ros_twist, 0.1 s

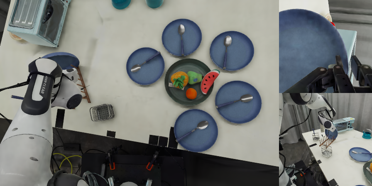R 684 376 219, 62 71 -34, 19 29 94, 20. Camera 421 -205 926, 13 15 -98, -2 -99 -15

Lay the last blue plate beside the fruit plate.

twist: {linear: {x: 0.000, y: 0.000, z: 0.000}, angular: {x: 0.00, y: 0.00, z: 0.00}}
gripper: {position: 0.020}
